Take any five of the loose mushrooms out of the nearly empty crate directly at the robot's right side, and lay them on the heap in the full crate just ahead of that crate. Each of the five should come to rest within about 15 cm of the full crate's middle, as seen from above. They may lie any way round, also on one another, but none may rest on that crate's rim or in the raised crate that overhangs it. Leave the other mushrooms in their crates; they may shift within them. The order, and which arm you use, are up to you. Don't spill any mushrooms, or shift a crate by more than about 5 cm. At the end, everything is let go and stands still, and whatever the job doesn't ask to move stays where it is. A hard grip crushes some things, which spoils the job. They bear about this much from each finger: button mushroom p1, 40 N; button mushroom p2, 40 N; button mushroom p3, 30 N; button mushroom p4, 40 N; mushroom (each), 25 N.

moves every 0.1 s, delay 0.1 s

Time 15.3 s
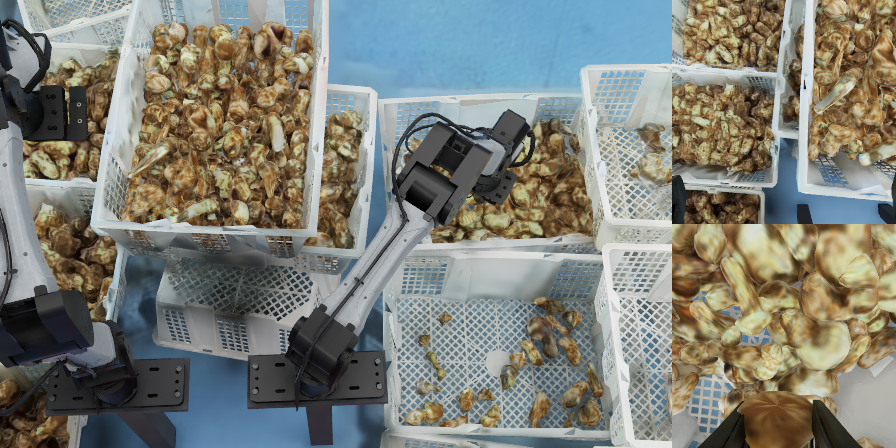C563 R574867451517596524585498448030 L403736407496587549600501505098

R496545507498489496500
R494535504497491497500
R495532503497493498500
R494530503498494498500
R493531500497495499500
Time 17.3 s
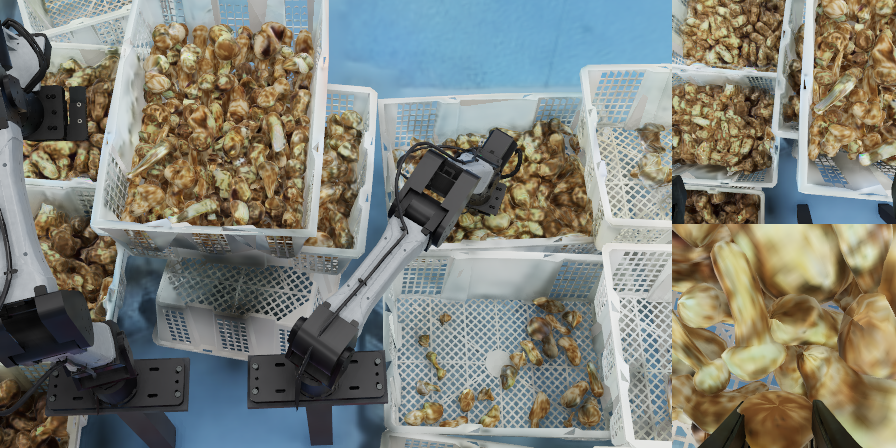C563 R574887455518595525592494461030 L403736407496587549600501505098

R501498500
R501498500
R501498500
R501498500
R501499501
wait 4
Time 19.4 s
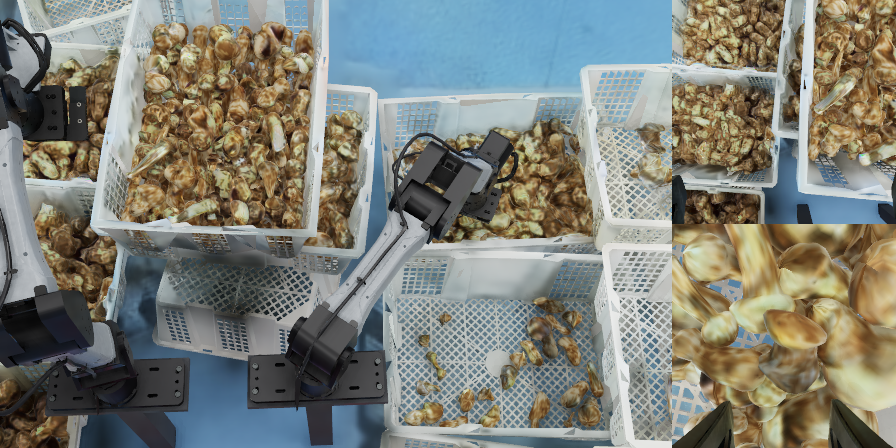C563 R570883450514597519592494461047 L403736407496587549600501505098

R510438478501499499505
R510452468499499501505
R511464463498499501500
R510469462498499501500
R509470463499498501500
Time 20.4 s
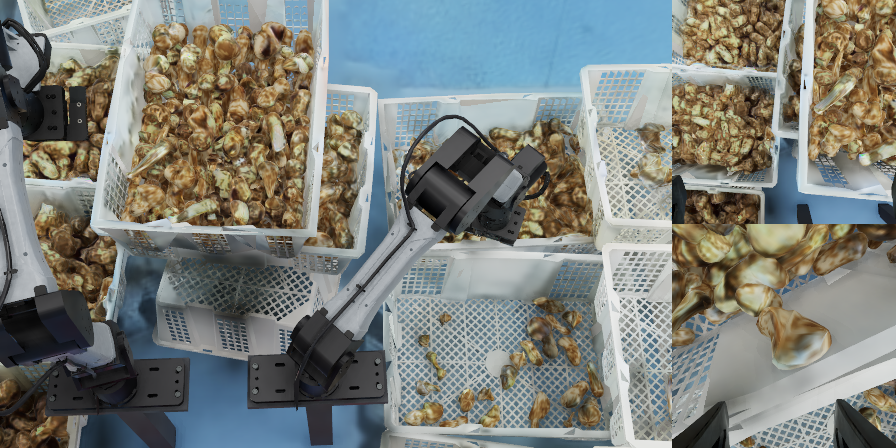C563 R574861423510599509593494463051 L403736407496587549600501505098

R509486462500497502500
R509488461500497502500
R509490462501497502500
R509491462501497502500
R509493463501497501500
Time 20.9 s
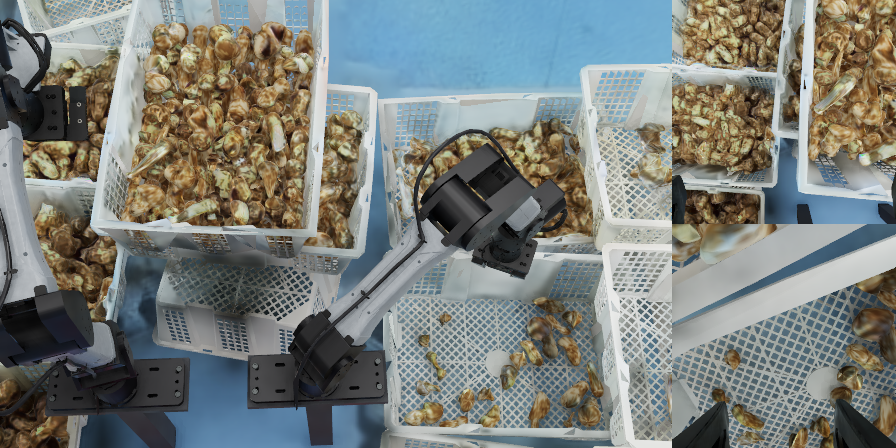C563 R576862406505600504593497464051 L403736407496587549600501505098

R510495464501496501500
R511497465501496500500
R511499465501497500500
R509503463500497501500
R508506462500497501500
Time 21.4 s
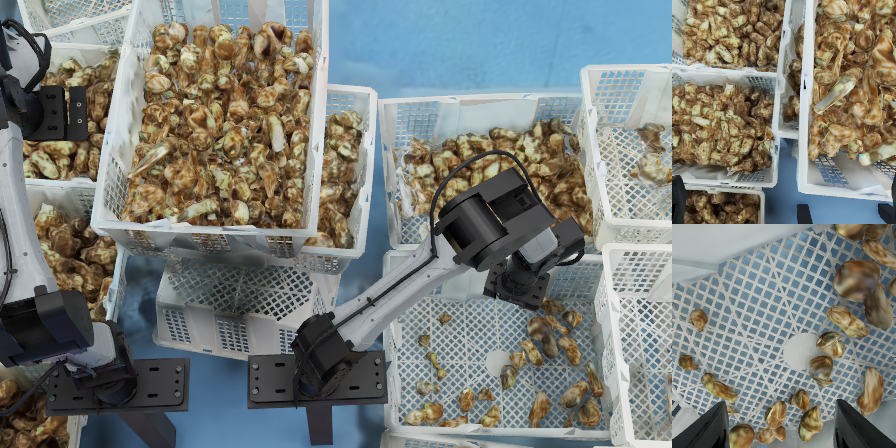C563 R580864391502600502594498465051 L403736407496587549600501505098

R507511462499497501500
R503517460499497502500
R498524462498497503500
R495526466498497504500
R495523473498497503500
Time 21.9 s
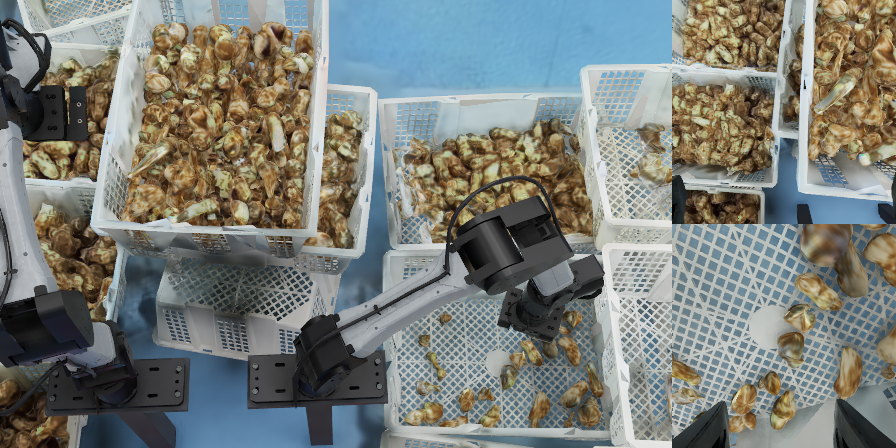C563 R585868378502600501594498466051 L403736407496587549600501505098

R499514483
R502511488
R503511490
R501513489
R498513489500500501500
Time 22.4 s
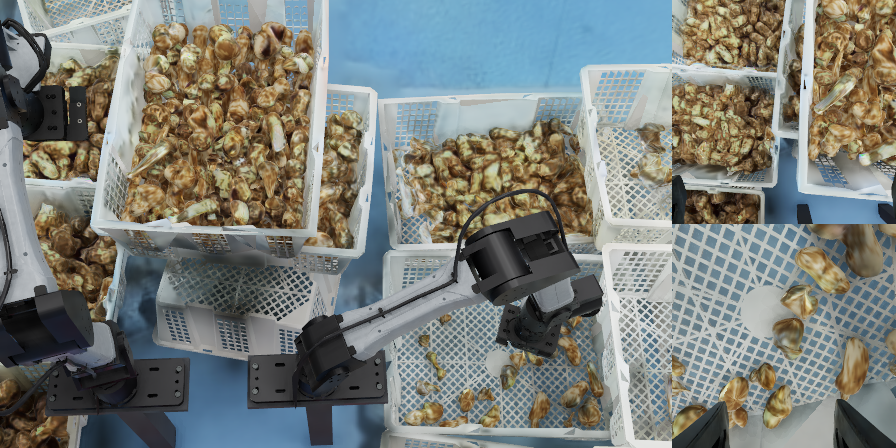C563 R584874373501600500595499468051 L403736407496587549600501505098

R499512490
R500511491
R501510491
R500510491500501501500
R500507492
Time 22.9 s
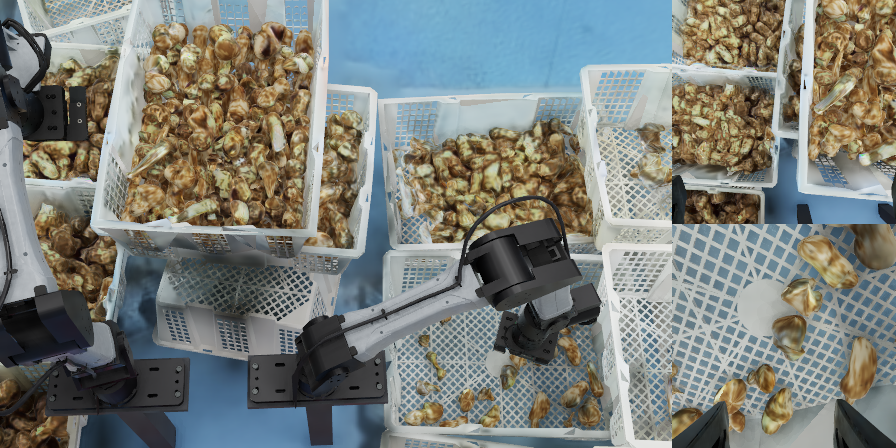C563 R584877371500600499595500469051 L403736407496587549600501505098

R499505493
R498503493
R498503493
R498503493
R498503494
R497503495
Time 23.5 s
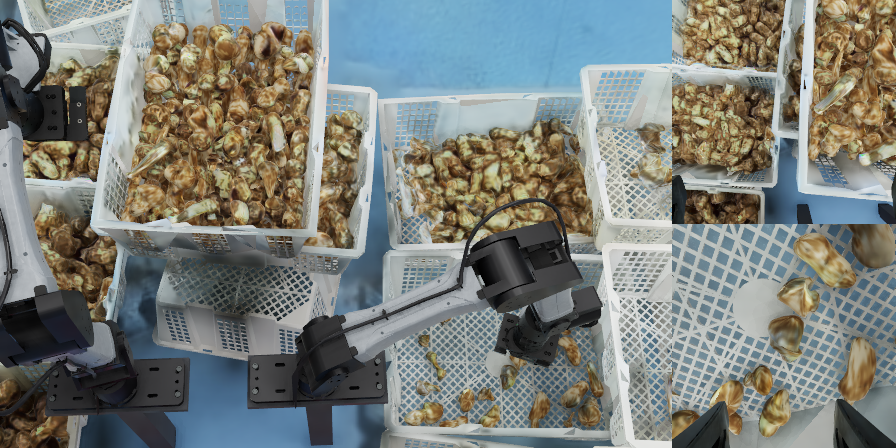C563 R584878370500600499595500468051 L403736407496587549600501505098

R497503497
R498502499
R498501499
hold
hold
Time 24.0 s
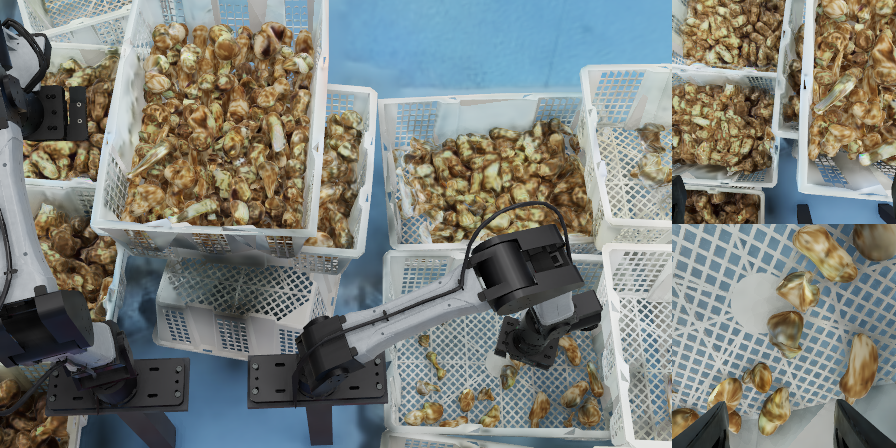C563 R584879369499600499595500468051 L403736407496587549600501505098

R498500500
R498500500
R498500500
R498500500
R498500500
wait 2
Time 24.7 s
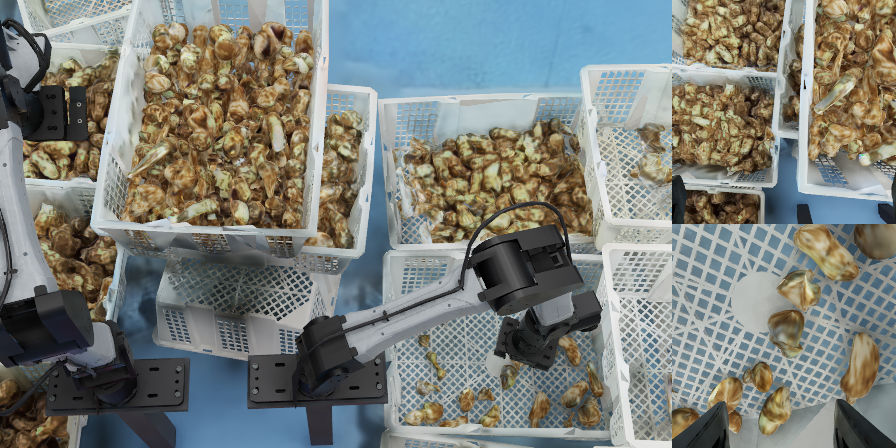C563 R584879369499600499595501468051 L403736407496587549600501505098

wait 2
R501508499
R501517498
R502528498
R505532498
R509531500501501498500
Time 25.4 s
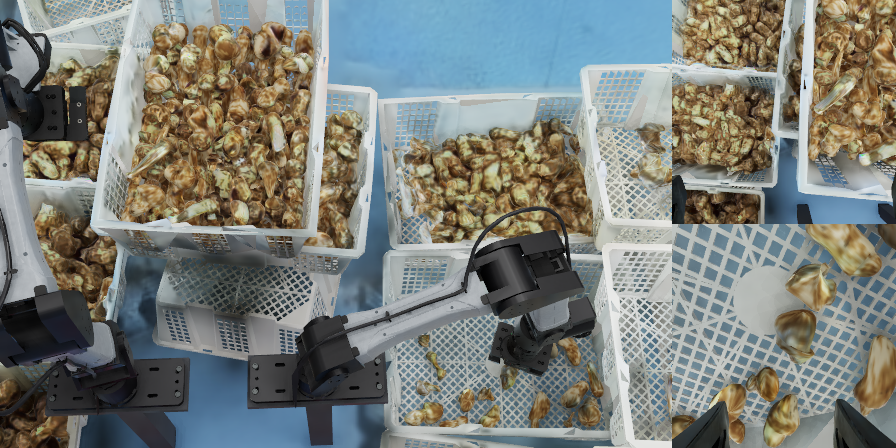C563 R582886368497600498595502468051 L403736407496587549600501505098

R510528501
R510525502
R509522502
R509519502
R509517502
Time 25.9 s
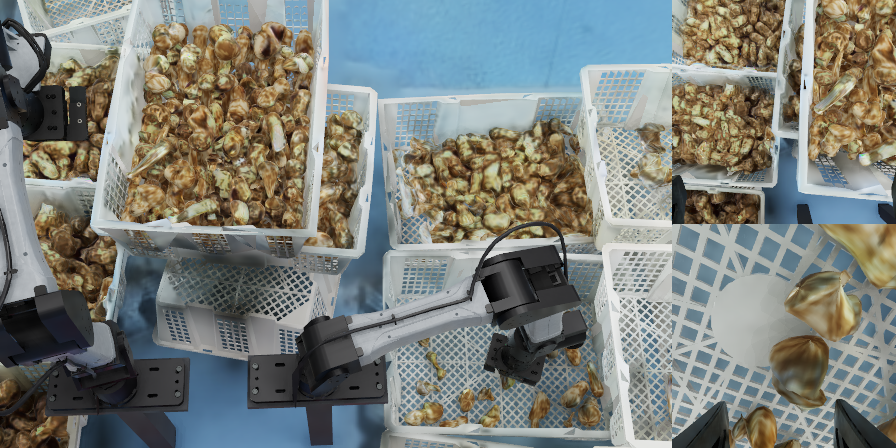C563 R582898368497600498594502467051 L403736407496587549600501505098

R509514502501500498495
R510512503501500498495
R510509503501500498495
R509507502501500498495
R507503502500500498495
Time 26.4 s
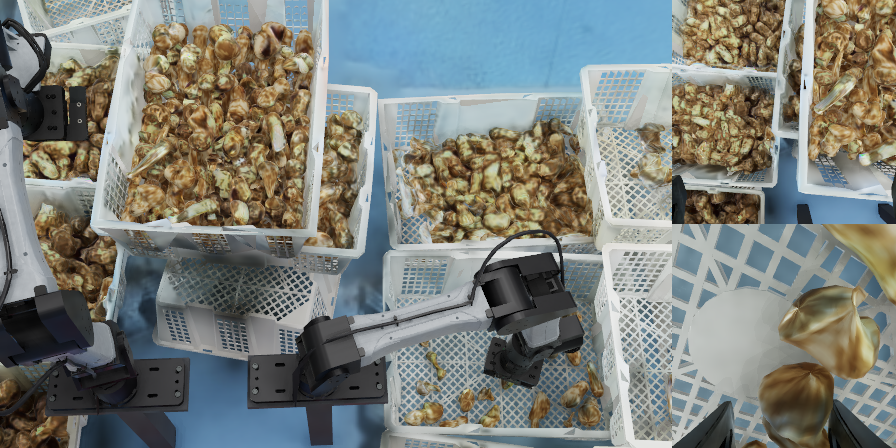C563 R582903368498600499594502467045 L403736407496587549600501505098

R506502502500500498495
R506501502500500499495
R505501502500500499495
R505501502500500499495
R504501502500500499495
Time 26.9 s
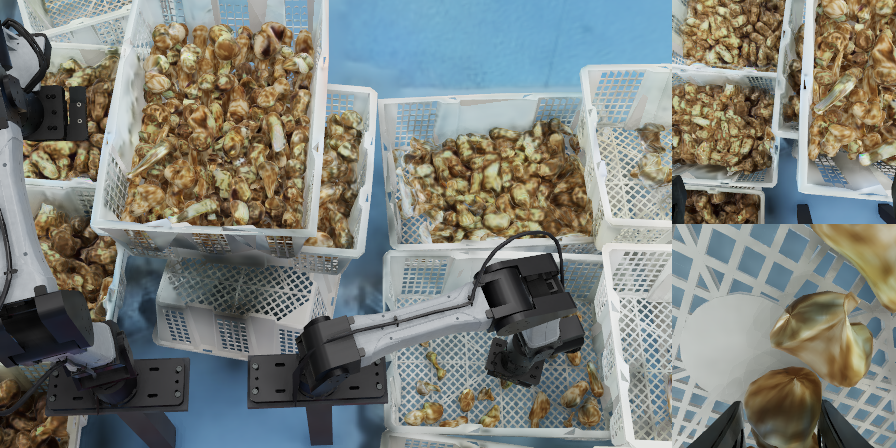C563 R583904368499600499594501467035 L403736407496587549600501505098

R503501501500500499495
R503500501500500499495
R502500501500500500495
R502500501500500499495
R502500501500500499495
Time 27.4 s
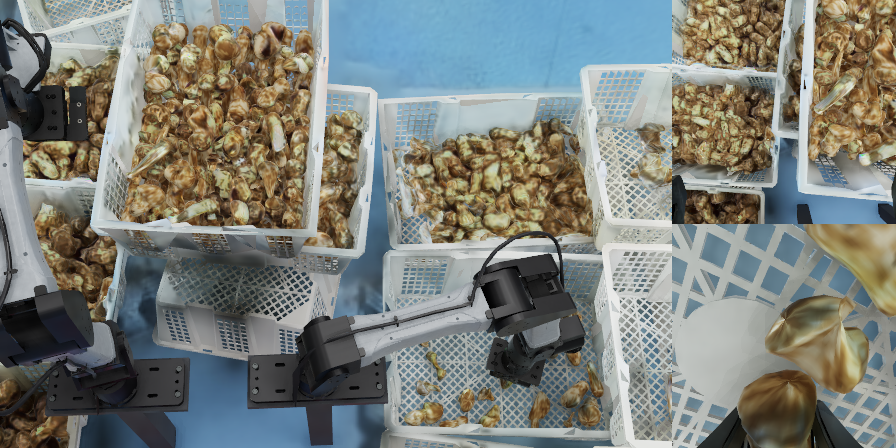C563 R584904368499600499594501467030 L403736407496587549600501505098

R502500500500501499508
R509493502501501498500
R515486504501500496500
R517474505501500496500
R518463505501500495500
R515451504501500496500
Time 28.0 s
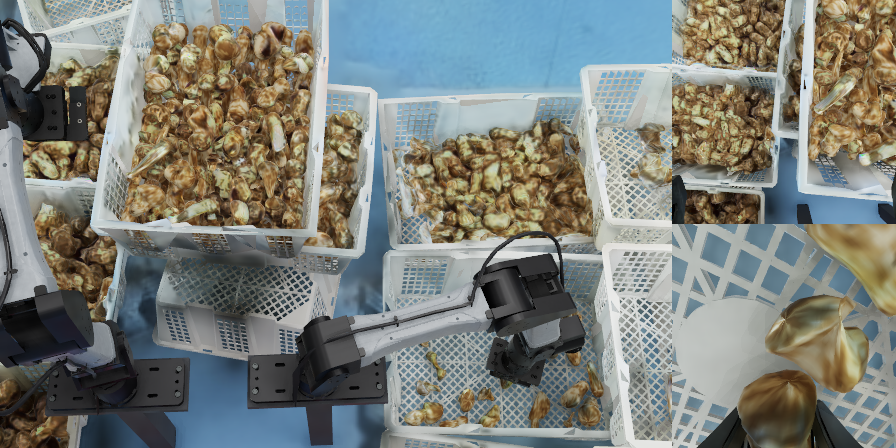C563 R583903368498600499594501467030 L403736407496587549600501505098

R514443504501500496500
R508444502501500498500
R500449500500500500500
R498464500
R500476500
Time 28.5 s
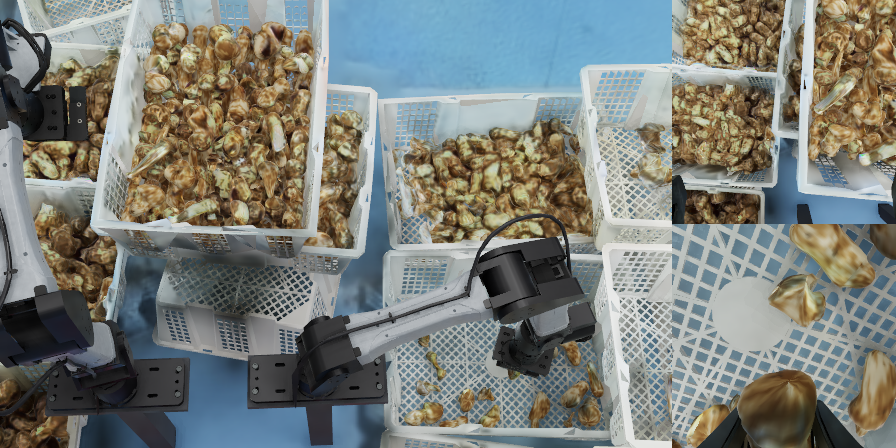C563 R584888368500600499594500467030 L403736407496587549600501505098

R502483501
R503484501
R505484501
R505484501
R507486502
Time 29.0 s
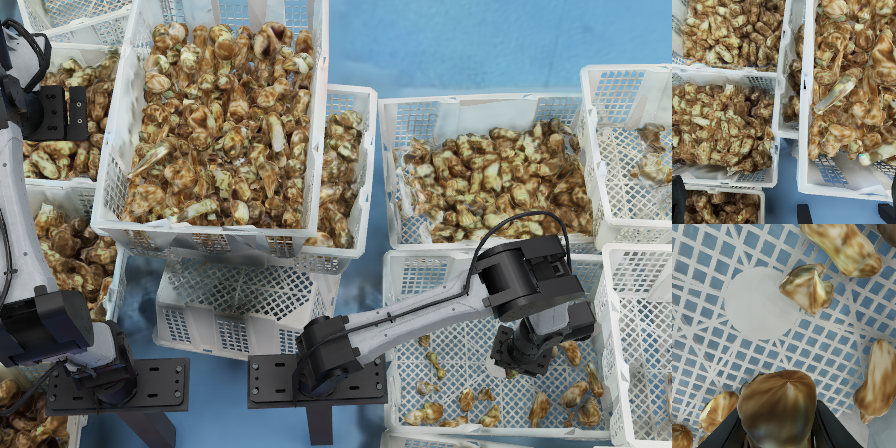C563 R583886368498600499594501467030 L403736407496587549600501505098

R506490502
R502496500
R498500499
R497501499
hold
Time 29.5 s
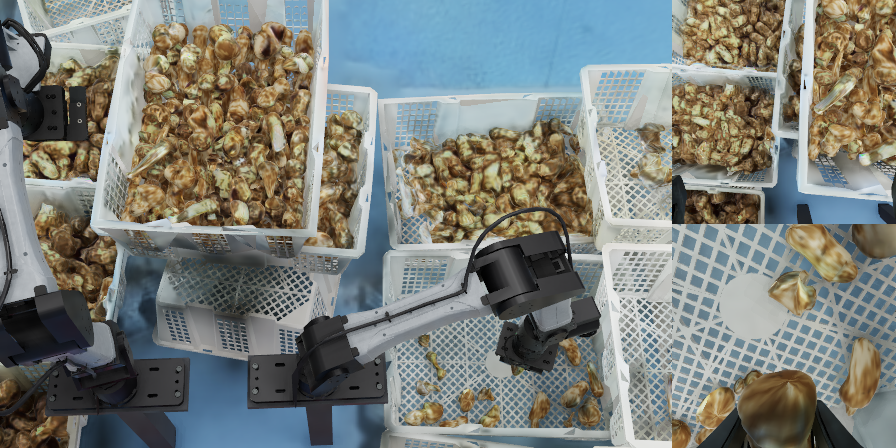C563 R585883368500600499594500467030 L403736407496587549600501505098

hold
hold
R499490503
R499481507502499499500
R500469518503499498500
R501463530505498496500
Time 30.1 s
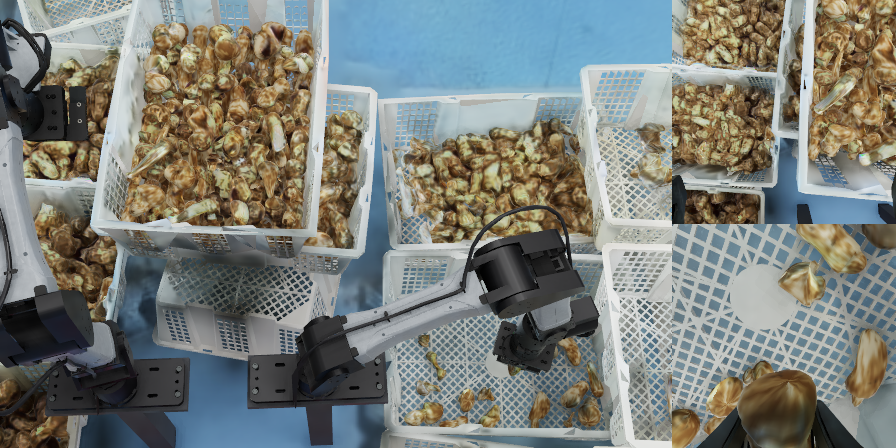C563 R583880368499600499594500467030 L403736407496587549600501505098

R499465539506497496500
R495470542506497497500
R493476541507498498500
R491479541507498498500
R491480542507498498500
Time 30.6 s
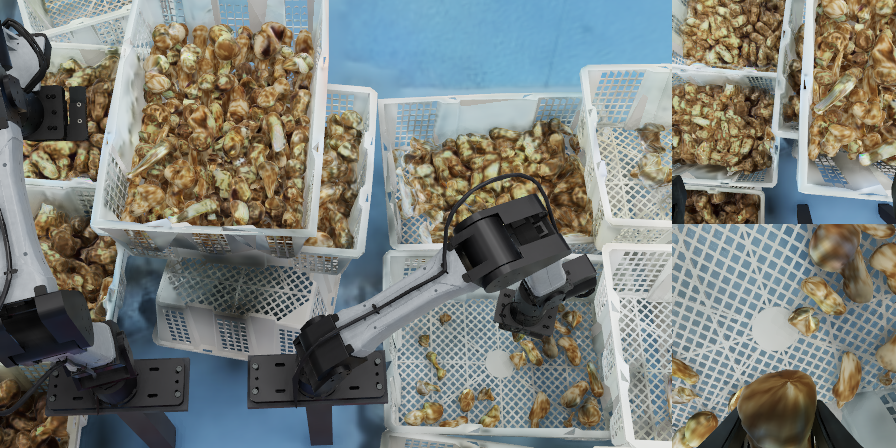C563 R583866381505600503596496472030 L403736407496587549600501505098

R492480543507498498500
R493481545508498497500
R493482545508498497500
R493484546508498497500
R494485547508498497500
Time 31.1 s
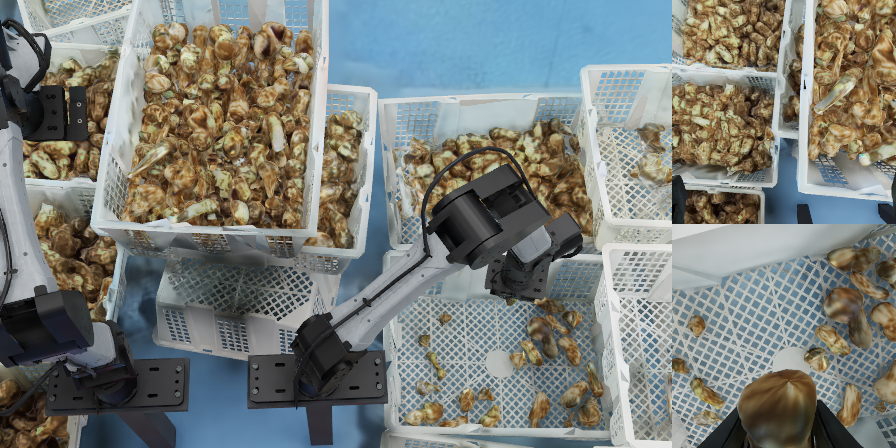C563 R580859396509599509597493476030 L403736407496587549600501505098

R496486549509498496500
R499486551510498495500
R503486554510498494500
R505485557510497493500
R506488558511497493500
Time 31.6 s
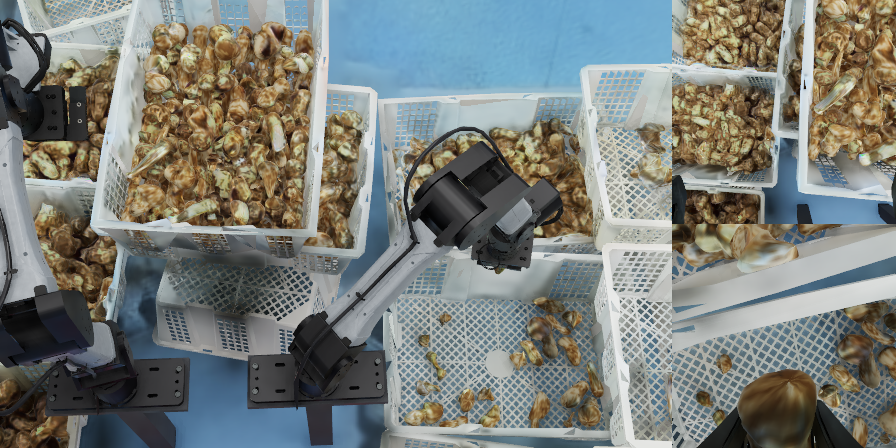C563 R575856411512598515598491480030 L403736407496587549600501505098

R504492556510497494500
R502499553509498495500
R499507551508498496500
R496518548506498497500
R494527543504498498500
